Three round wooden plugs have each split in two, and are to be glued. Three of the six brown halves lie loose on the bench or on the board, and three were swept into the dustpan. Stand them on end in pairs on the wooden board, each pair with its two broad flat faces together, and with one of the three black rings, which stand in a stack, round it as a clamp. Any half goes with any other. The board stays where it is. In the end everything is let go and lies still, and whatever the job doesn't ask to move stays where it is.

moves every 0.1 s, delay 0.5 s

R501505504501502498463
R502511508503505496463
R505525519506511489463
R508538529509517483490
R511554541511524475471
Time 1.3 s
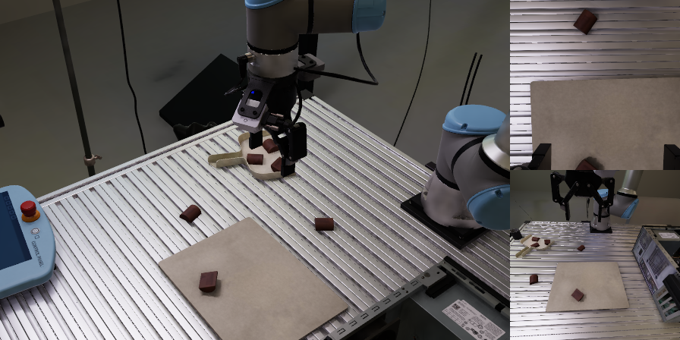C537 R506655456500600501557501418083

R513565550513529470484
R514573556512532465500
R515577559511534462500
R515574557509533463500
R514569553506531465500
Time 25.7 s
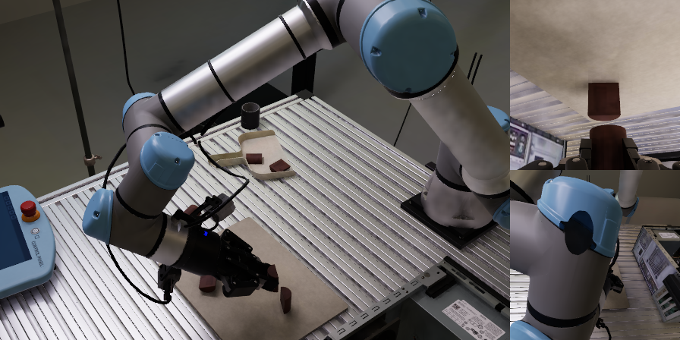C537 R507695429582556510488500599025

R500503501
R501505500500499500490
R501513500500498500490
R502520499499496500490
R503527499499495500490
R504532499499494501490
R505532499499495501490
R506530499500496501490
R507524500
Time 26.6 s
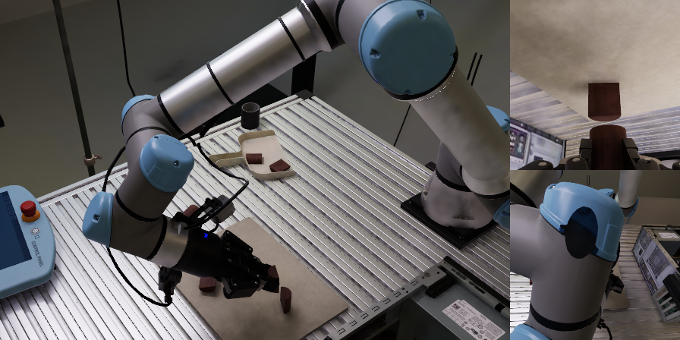C537 R507697429582556512487499599025

R507518501
R507512501
R507509501
R506506501
R506505501
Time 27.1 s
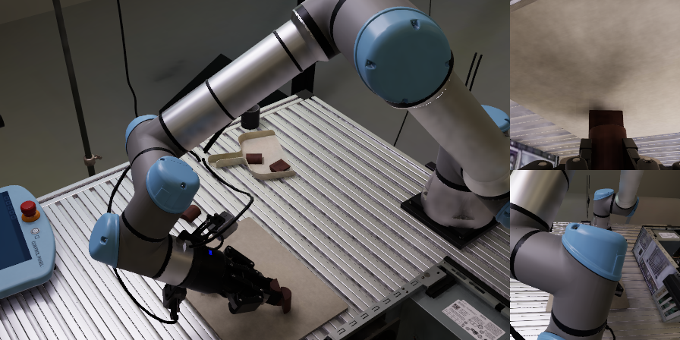C537 R508705429581556515482500598025

R504504501
R502502500
R501501500499500500521
R500501500499500500521
R500500500499500500521
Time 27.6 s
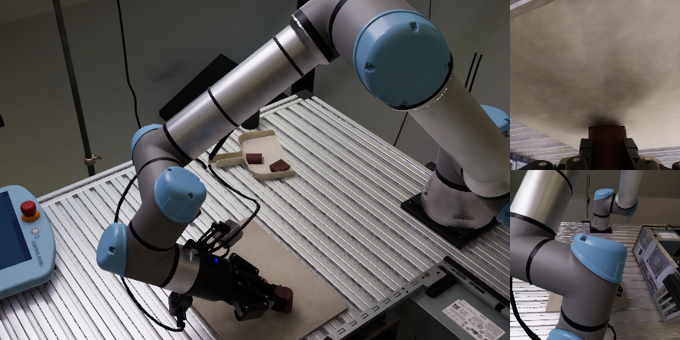C537 R510709429581556516481500598025

R500500500500500500521
R500500500500500500521
R500500500500500500507
hold
hold
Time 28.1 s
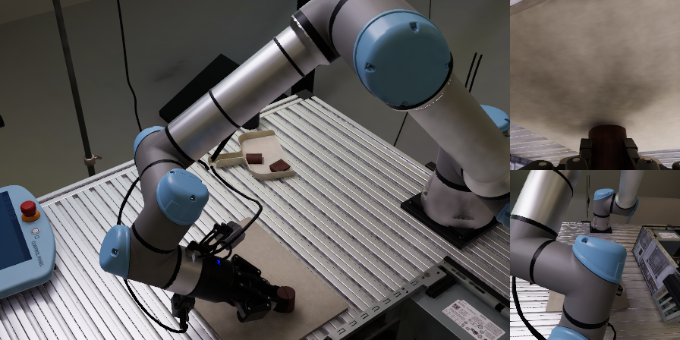C537 R511709429581556516481500598032

R499497500
R498493500
R494484500
R491474500
R488468510499502503520
R487465521499504505520
R489470544499508509520
R491476564498512513520
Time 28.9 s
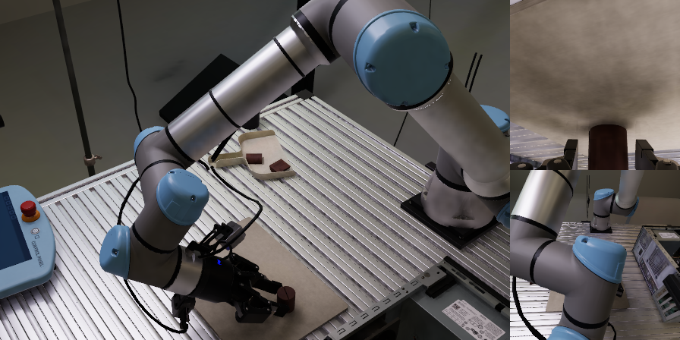C537 R511708429581556516481500598045

R493484584498515517513
R495489598499518520500
R496493608500519521500
R497495613500520522500
R497496615501521522500
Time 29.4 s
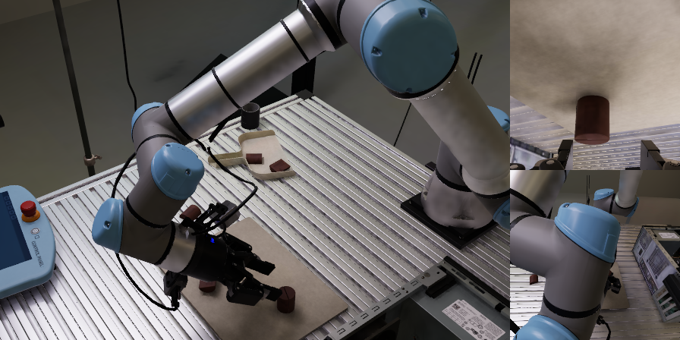C537 R507700436579560512485500599066

R497497616502521522500
R498497616504521522500
R498497617505521522500
R498496617506521522500
R498496618507521522500
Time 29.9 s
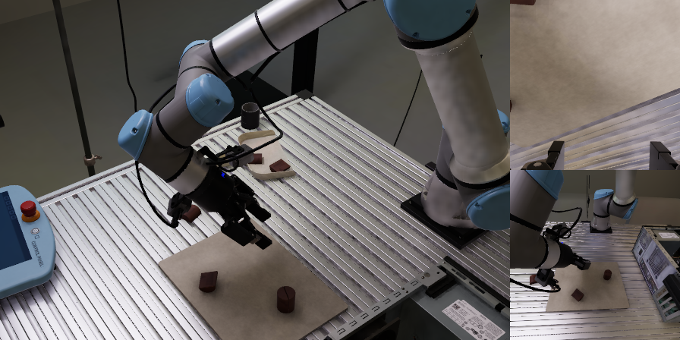C537 R505697466566575497504500600066

R498496618507521522500
R498496619508521522500
R498496619509521521500
R497496619510521521500
R497495619511521520500
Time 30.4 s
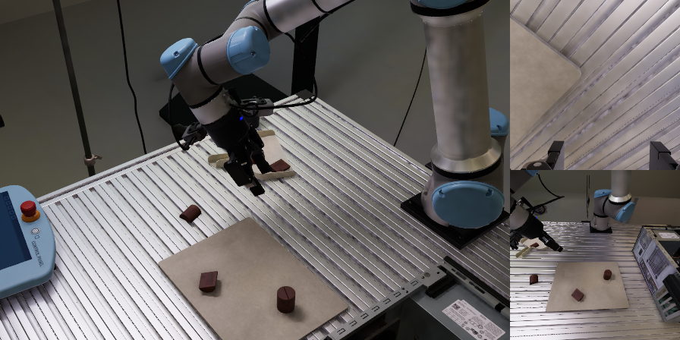C537 R503696501545588487526500596066

R497495619512521519500
R498495612512519518500
R498496604512518516500
R499498584510514513500
R499498566508511510500
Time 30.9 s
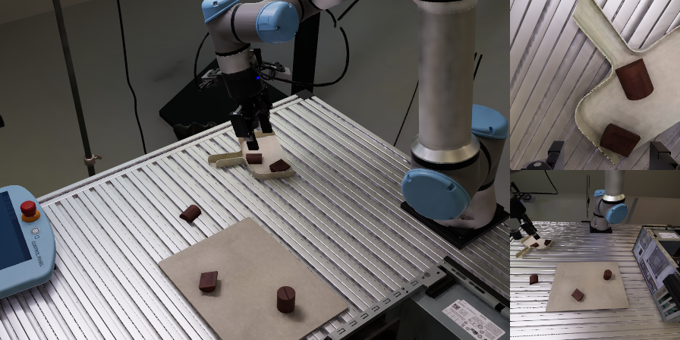C537 R502695537521597488547501588066

R499498543505507506500
R500499526503504504500
R500500514501502502500
R500500507
R499500504
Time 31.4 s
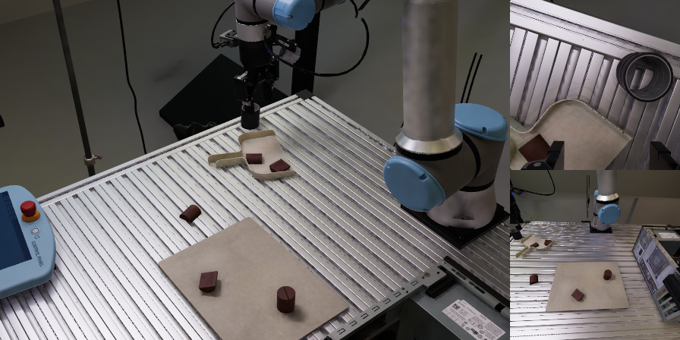C537 R501694569502600498563500578066

R499500502
hold
hold
hold
hold
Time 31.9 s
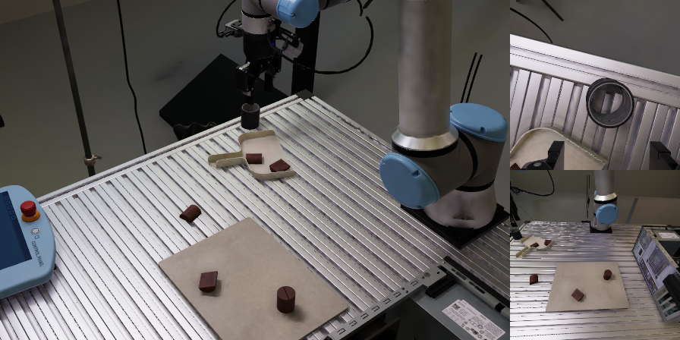C537 R501694573500600500565500576066

hold
R498503502
R496506505
R491514511
R487520515
R485527517
R485532517
R488531512
R492530508
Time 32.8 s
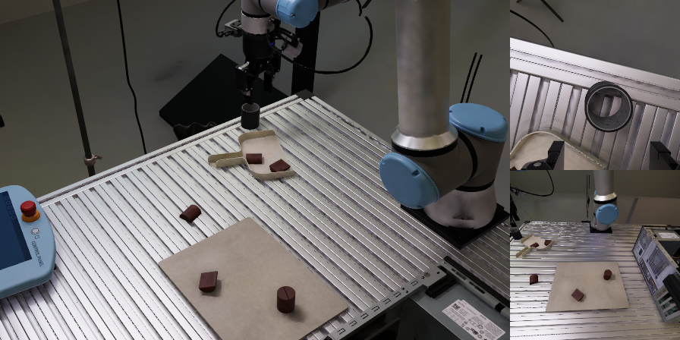C537 R500694574500600499565501576066

R495523504
R498516502
R499510500501501499460
R500507499500501499460
R501504499500500499460
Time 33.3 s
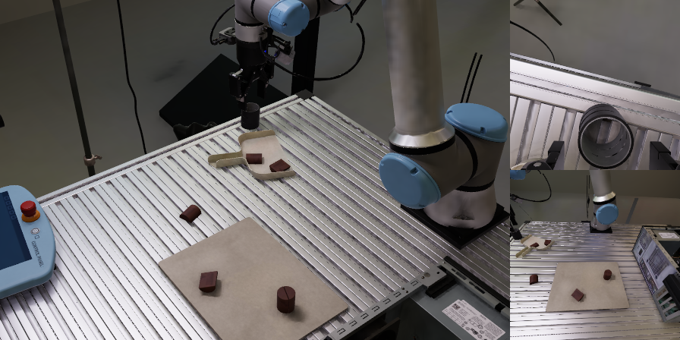C537 R496703579500600499565501576066

R501503499
R501501499500500500460
R501501499500500500460
R501501499500500500460
R501501499500500500460
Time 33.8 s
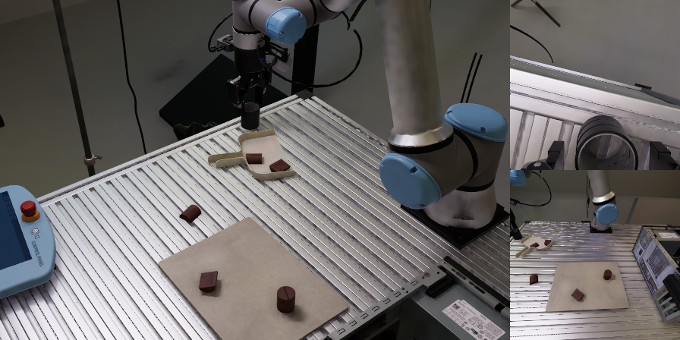C537 R495707580500600500565500576058

hold
hold
R500497499
R500494500
R501488492500501500490
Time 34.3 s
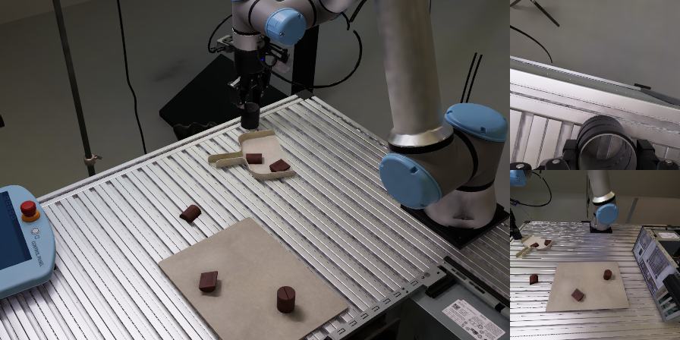C537 R495707580500600500565500576047

R502482484500503500490
R503479465500506500490
R506479446500509500490
R508484425500512500490
R510488410500514500490
R511492399500516500490
R511494393500517500490
R512495391500517501490
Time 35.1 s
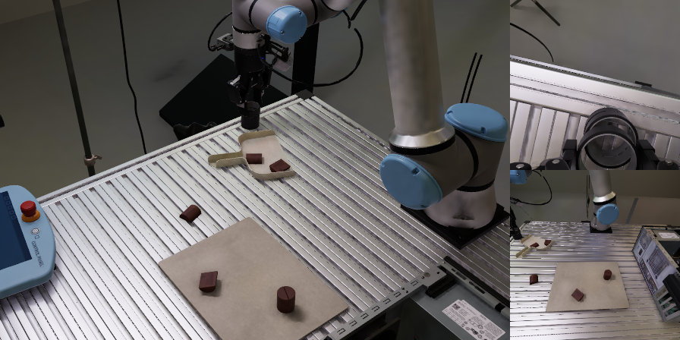C537 R496703575500600500568500574047

R512495390500518501490
R512496389500518501490
R512496389500518500490
R512496389500518500490
R513496389500518500490
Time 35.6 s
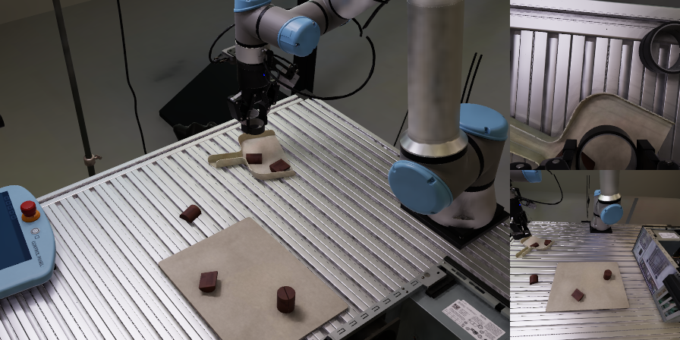C537 R499701543501600500579500561047

R514496389500518500490
R514496388500518500490
R514497388500518500490
R514497388500518500490
R514497388500518500490
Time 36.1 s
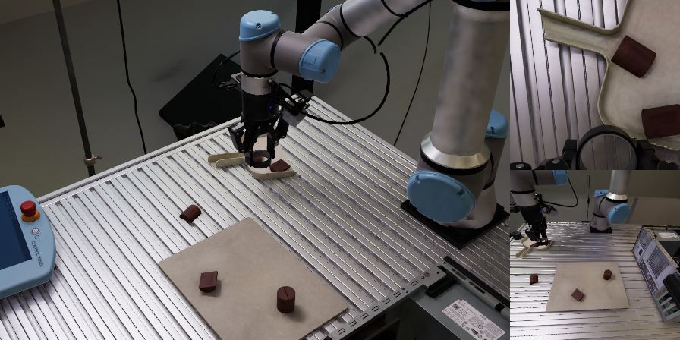C537 R502700510500600500589500545047

R514496388500518500490
R513496388500518500490
R513496388500518500490
R513496388500517500490
R513497388500517500490
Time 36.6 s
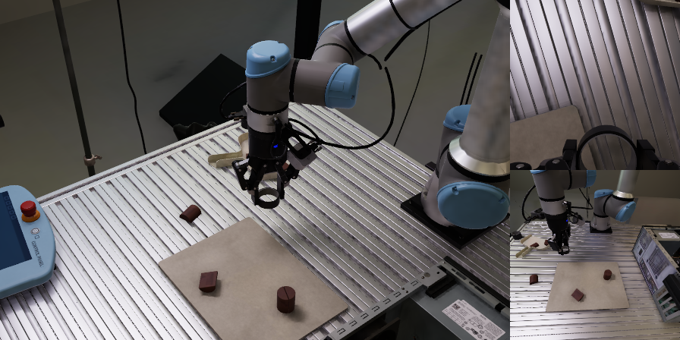C537 R506699479500600500596500529047

R512497395500516500490
R512497402500516500490
R510497422500513500490
R508498439500510500490
R505498460500506500490
